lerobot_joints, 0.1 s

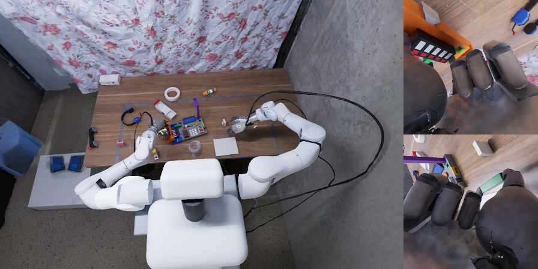R joints 25 -73 -109 -93 -109 22 -54, 491 -243 93, 55 19 -82, 23 -97 -7, 45, tips -49 -128 238, -49 -185 243, -20 -140 138, -1 -142 133, 16 -149 128. L joints 51 64 39 -137 46 48 -31, 478 185 110, 1 0 -100, 95 31 1, 63, tips -93 127 214, -95 207 218, -43 152 124, -25 150 119, -8 162 112. Camera -192 -21 1305, 47 -1 -88, -6 -100 -1
{"right_j1.pos": 25.1, "right_j2.pos": -72.8, "right_j3.pos": -109.3, "right_j4.pos": -93.0, "right_j5.pos": -108.7, "right_j6.pos": 21.6, "right_j7.pos": -54.3, "right_grip.pos": 48, "right_thumb_x.pos": -48.6, "right_thumb_y.pos": -128.4, "right_thumb_z.pos": 238.0, "right_index_x.pos": -49.2, "right_index_y.pos": -184.9, "right_index_z.pos": 242.5, "right_middle_x.pos": -19.6, "right_middle_y.pos": -139.9, "right_middle_z.pos": 137.9, "right_ring_x.pos": -0.9, "right_ring_y.pos": -141.7, "right_ring_z.pos": 133.2, "right_little_x.pos": 16.2, "right_little_y.pos": -149.3, "right_little_z.pos": 128.0, "left_j1.pos": 50.5, "left_j2.pos": 64.3, "left_j3.pos": 38.9, "left_j4.pos": -137.4, "left_j5.pos": 45.8, "left_j6.pos": 47.5, "left_j7.pos": -31.1, "left_grip.pos": 67, "left_thumb_x.pos": -92.7, "left_thumb_y.pos": 126.5, "left_thumb_z.pos": 213.8, "left_index_x.pos": -95.1, "left_index_y.pos": 206.9, "left_index_z.pos": 218.3, "left_middle_x.pos": -42.8, "left_middle_y.pos": 152.1, "left_middle_z.pos": 124.2, "left_ring_x.pos": -25.1, "left_ring_y.pos": 150.2, "left_ring_z.pos": 118.7, "left_little_x.pos": -8.5, "left_little_y.pos": 161.7, "left_little_z.pos": 111.5}

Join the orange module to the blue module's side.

{"right_j1.pos": 25.1, "right_j2.pos": -72.8, "right_j3.pos": -109.3, "right_j4.pos": -93.0, "right_j5.pos": -108.7, "right_j6.pos": 21.6, "right_j7.pos": -54.3, "right_grip.pos": 0, "right_thumb_x.pos": -48.5, "right_thumb_y.pos": -128.3, "right_thumb_z.pos": 238.0, "right_index_x.pos": -49.3, "right_index_y.pos": -185.0, "right_index_z.pos": 242.5, "right_middle_x.pos": -19.6, "right_middle_y.pos": -139.9, "right_middle_z.pos": 137.9, "right_ring_x.pos": -0.9, "right_ring_y.pos": -141.7, "right_ring_z.pos": 133.1, "right_little_x.pos": 16.2, "right_little_y.pos": -149.3, "right_little_z.pos": 128.0, "left_j1.pos": 52.2, "left_j2.pos": 64.6, "left_j3.pos": 38.3, "left_j4.pos": -135.6, "left_j5.pos": 44.6, "left_j6.pos": 46.2, "left_j7.pos": -28.6, "left_grip.pos": 21, "left_thumb_x.pos": -92.7, "left_thumb_y.pos": 126.5, "left_thumb_z.pos": 213.8, "left_index_x.pos": -95.1, "left_index_y.pos": 206.9, "left_index_z.pos": 218.3, "left_middle_x.pos": -42.8, "left_middle_y.pos": 152.1, "left_middle_z.pos": 124.2, "left_ring_x.pos": -25.1, "left_ring_y.pos": 150.2, "left_ring_z.pos": 118.7, "left_little_x.pos": -8.5, "left_little_y.pos": 161.8, "left_little_z.pos": 111.5}
